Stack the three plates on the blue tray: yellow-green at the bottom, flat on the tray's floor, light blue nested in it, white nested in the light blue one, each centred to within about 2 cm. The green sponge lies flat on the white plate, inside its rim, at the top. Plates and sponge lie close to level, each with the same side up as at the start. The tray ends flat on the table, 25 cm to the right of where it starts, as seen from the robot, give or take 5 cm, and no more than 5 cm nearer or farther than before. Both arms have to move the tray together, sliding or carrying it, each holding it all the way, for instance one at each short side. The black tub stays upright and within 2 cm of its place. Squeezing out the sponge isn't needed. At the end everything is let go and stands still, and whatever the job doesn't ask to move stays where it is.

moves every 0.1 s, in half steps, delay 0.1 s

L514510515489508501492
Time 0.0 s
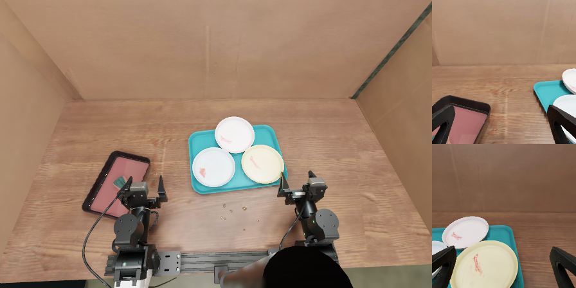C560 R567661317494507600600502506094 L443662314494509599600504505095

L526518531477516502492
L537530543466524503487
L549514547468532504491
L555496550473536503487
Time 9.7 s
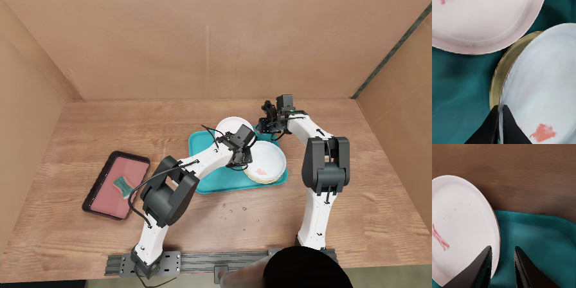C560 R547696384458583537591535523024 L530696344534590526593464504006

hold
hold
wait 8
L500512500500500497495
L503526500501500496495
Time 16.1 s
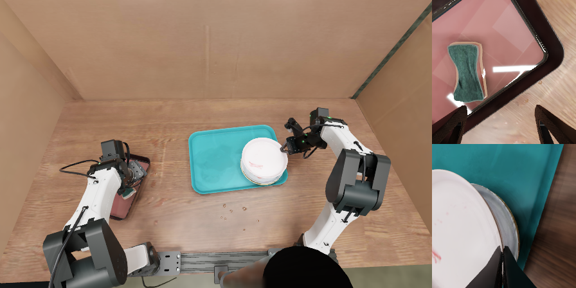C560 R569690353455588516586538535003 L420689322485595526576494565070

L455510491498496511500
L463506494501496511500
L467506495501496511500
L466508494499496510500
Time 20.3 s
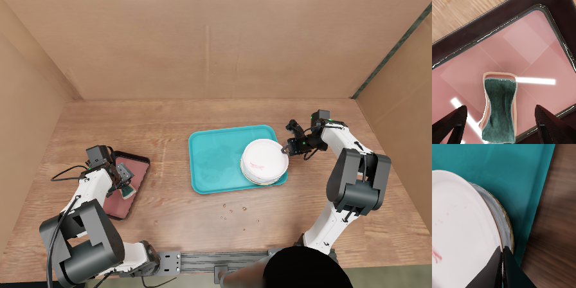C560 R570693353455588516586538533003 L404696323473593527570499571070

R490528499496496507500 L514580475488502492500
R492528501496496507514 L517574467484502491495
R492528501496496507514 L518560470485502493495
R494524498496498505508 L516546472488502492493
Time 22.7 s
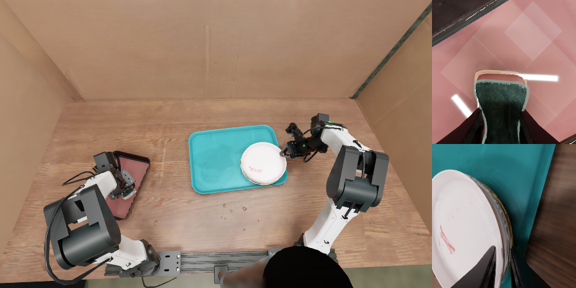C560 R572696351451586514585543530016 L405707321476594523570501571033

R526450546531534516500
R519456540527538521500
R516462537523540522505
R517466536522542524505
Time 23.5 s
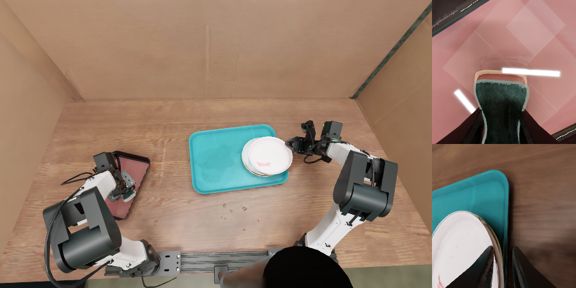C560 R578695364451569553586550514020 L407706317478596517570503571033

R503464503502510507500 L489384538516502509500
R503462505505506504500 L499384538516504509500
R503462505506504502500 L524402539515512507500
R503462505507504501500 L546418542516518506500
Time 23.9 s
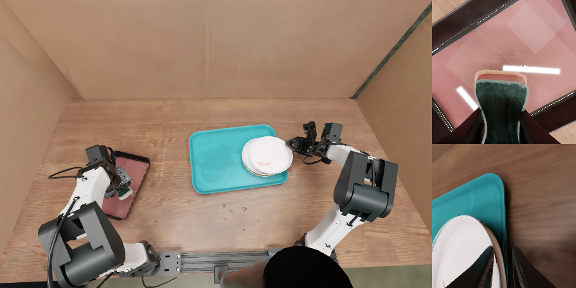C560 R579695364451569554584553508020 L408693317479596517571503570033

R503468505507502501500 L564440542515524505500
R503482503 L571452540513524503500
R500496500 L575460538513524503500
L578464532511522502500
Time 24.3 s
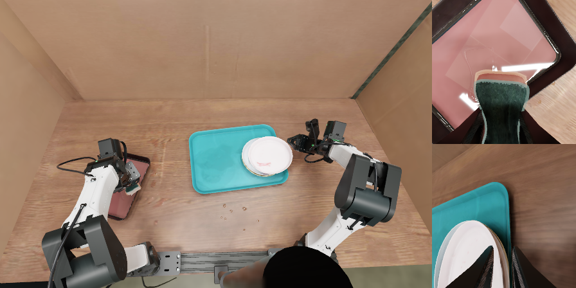C560 R579691365452567557584553509020 L419688321481596522581502559033

L577466530511522502500
L577470527509522502500
L578472525509520502500
L578472525509520502500
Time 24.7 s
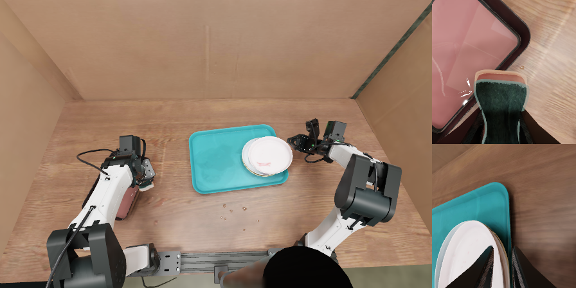C560 R579691365452566557584554508020 L433686324486596525590501544033

L577470527510520503500
L576470531510520503500
L576468534511520502500
L577470537510520501500
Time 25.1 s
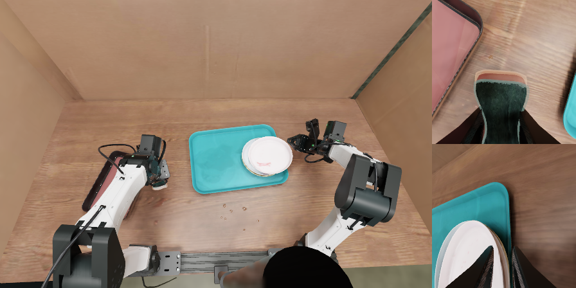C560 R579691365452566557584554509020 L447686325490596527595501530033

L579472534509520502500
L582474534509520502500
L582474534509520502500
L581474535510520501500
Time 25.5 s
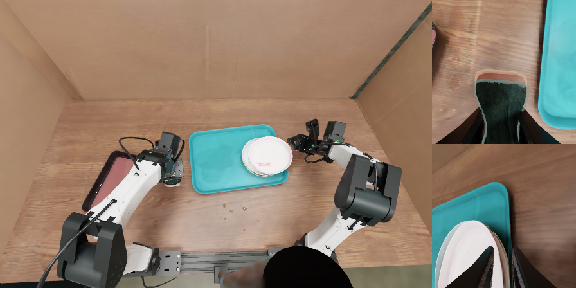C560 R579691365452566557584554509020 L461686327495596529599501515033

L583474535510520501500
L585476533510520501500
L586476535508522499500
L586476535508522499500
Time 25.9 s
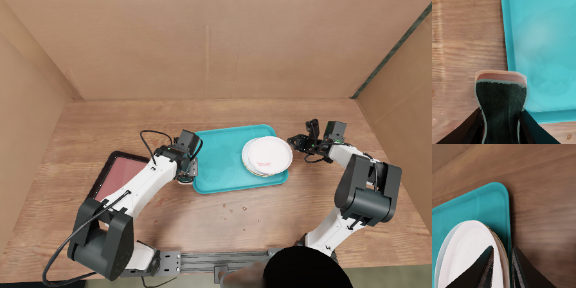C560 R579691365452566557584554509020 L474686329499596529600501501033

L589476534510524498500
L592478531510526498500
L593480530508526499500
L595480531508528497500
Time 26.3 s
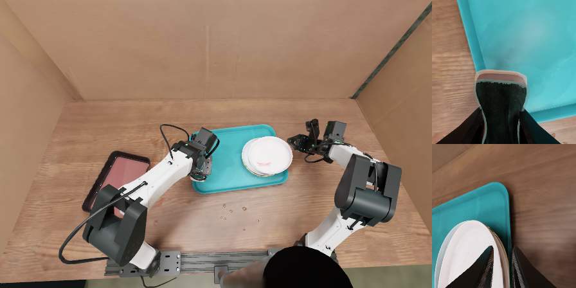C560 R579691365452566557584554509020 L489686333503596529599501486033

L596480530508528497500
L597480528508528497500
L598480527505530497500
L600482525505530497500
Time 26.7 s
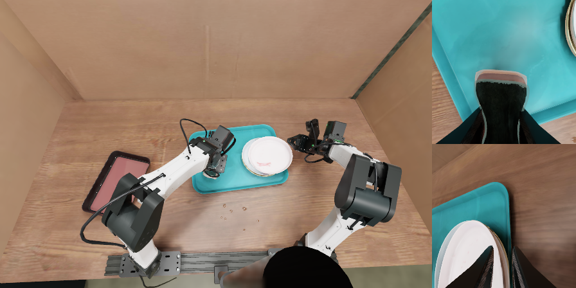C560 R579691365452566557584554509020 L500686335506595530597502474033

L598484524505530497500
L601484521504532495500
L602484519504532495500
L602484519505532494500
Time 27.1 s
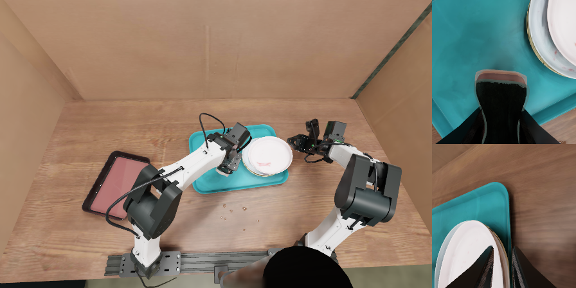C560 R579691365452566557584554509020 L514687338510595528592502460033

L602486519505532494500
L602486516504532495500
L602488516504532495500
L602490516505532494500
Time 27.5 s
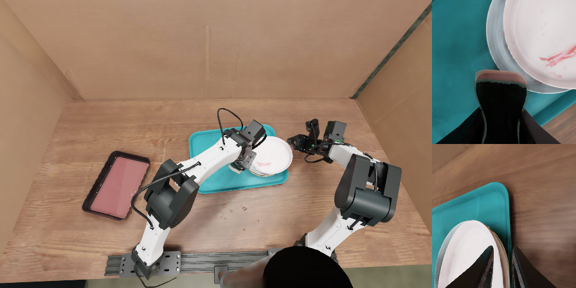C560 R579691365452566557584554509020 L528688341515595526585502447033

L575488511505524494500
L569488509505522494500
L564488508504520495500
L569490512505520494500
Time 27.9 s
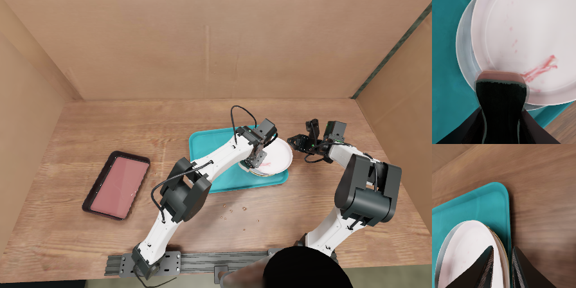C560 R579691365452566557584554509020 L538689343518595524578502437033

L556492503504518495500
L548492502502516494500
L544488504502514494500
L546488505502512494500
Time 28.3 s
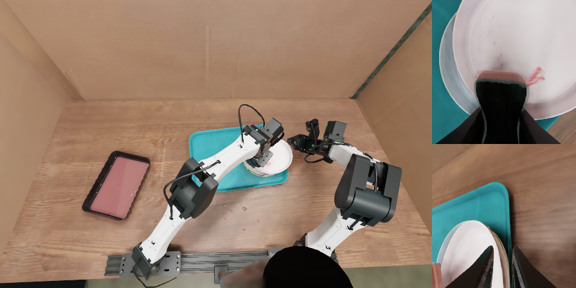C560 R579691365452566557584554509020 L544690344520595523573501431033

L541490501504512495500
L540490500504512495500
L540490500504512495500
L540490503502510494500
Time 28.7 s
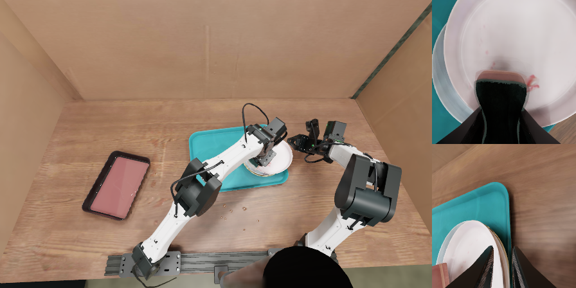C560 R579691365452566557584554509020 L548691345521595522570501428033

L536490502502508494500
L530488499502508494500
L524486497504506495500
L522484495505506494500
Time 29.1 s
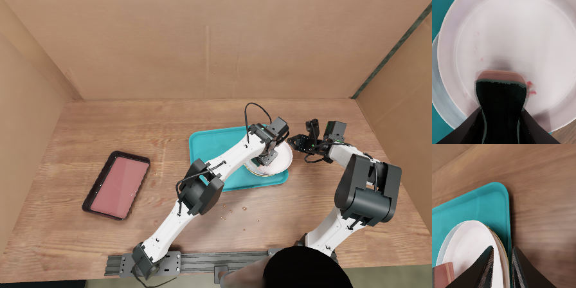C560 R579691365452566557584554509020 L549692345521595521569501427033

L522484495504504495500
L520484496502504494500
L517484496502504494500
L513490500
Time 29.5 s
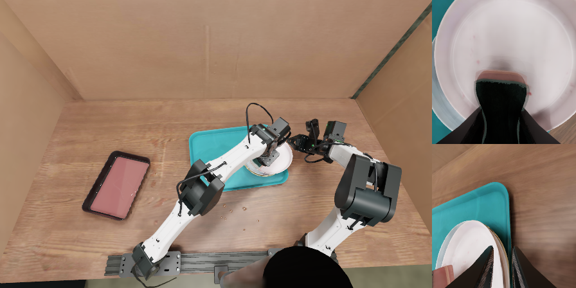C560 R579691365452566557584554509020 L551691344522595522567501426033

L507490504
L505490504
L503494503
L503494503
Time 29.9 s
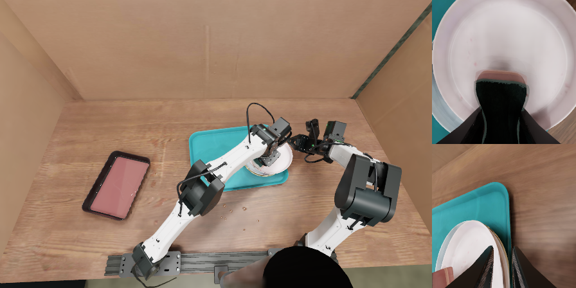C560 R579691365452566557584554509020 L552691344524595522567500426033

L502496501
hold
hold
hold
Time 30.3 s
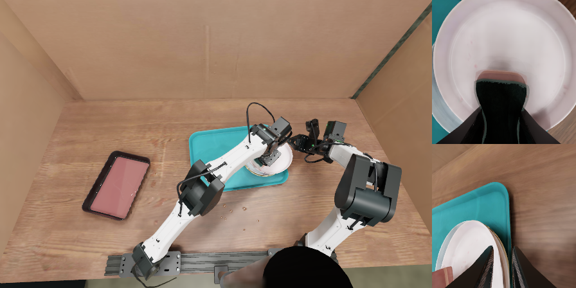C560 R579691365452566557584554509020 L552690345524594522567500426033

L487482494
L472464489
R503494497492494491500 L452456480
R505486494485486484500 L437446475
R513474500484480473500 L428448473
R520464517492476464500 L425462477
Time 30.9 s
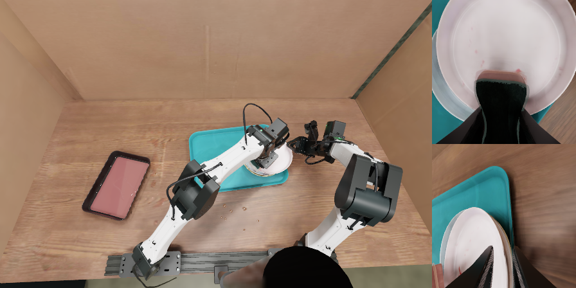C560 R579691360450572548584554505020 L547687340524595521566500425033

R515482516495480469500 L436480485
R511498512494480471500 L441492486
R509510505488482474500 L446496486
R507510504487482475500 L448492484
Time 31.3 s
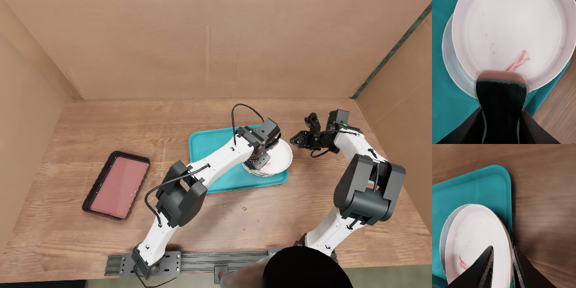C560 R580686360455580539589545511020 L539683337525594522566500425033

R508508507490484478500 L454486489
R506508502487482475500 L466486494
R504510498484480473500 L474490496
R504510498485480474500 L479496497
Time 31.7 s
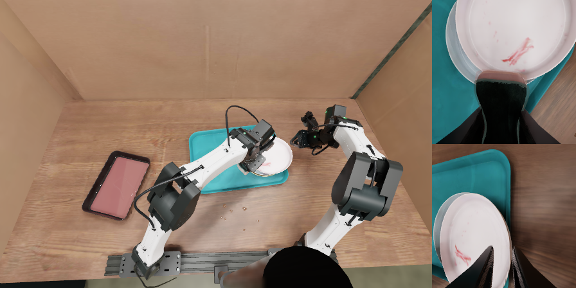C560 R580685358459587529591538514020 L536682336525594522566500424033

R504512498485480474500 L479496497
R505512497485480474500 L483494501
R505514497485480474500 L490494502
R506512502489486480500 L496498499
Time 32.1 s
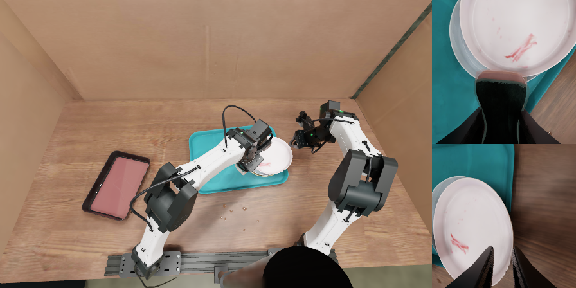C560 R579685356467593517593530521020 L533682336525594522566500425033

R508512507495490485500
R509510508496494489500
R506510505495494493500
R505508507497496495500
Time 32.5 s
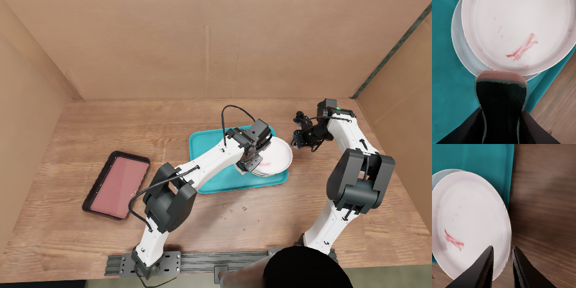C560 R579685356470594515594526523020 L533682336525594522566500425033

R503508508497496495500
R503508505
R502504504
hold
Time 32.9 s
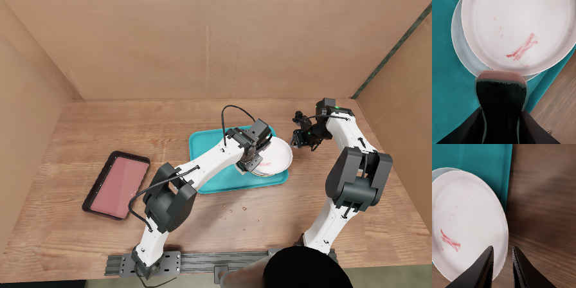C560 R580687357472595513594524524020 L533682336525594522566500425033

hold
hold
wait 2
R495522503503500500500
R491542508
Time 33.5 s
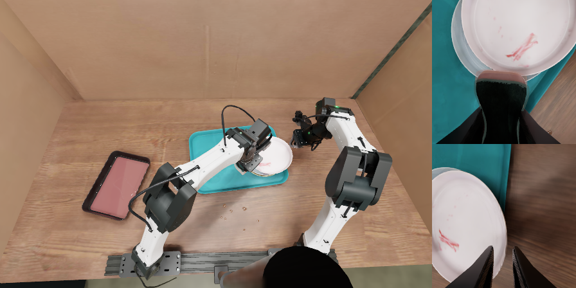C560 R580686357473595514594524524020 L533682336525594522566500425033

R487556502502500501500
R486568488496500502500
R490552484495502503500
R492532482495502503500
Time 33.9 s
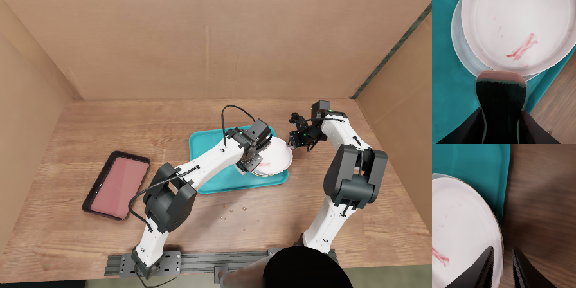C560 R579692360473595517594522527020 L533682336525594522566500425033

R495518485496504502500
R496516486
R496514486496504502500
R496514486
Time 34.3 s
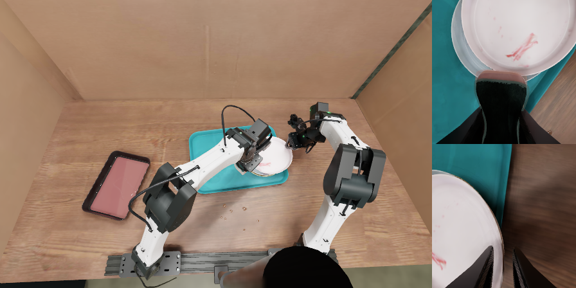C560 R578694359473595516594522527020 L533682336525594522566500425033

R498506490496502502495
R500500494499502502495
R501494498500502500493
R501494498500500500493
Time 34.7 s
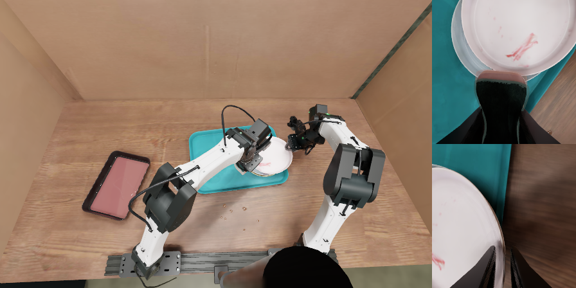C560 R578696358473595515594523525015 L533682336525594522566500425033

R501494498500500500494
R501494498500500500495
R501494498500500500495
R501494498500500500495
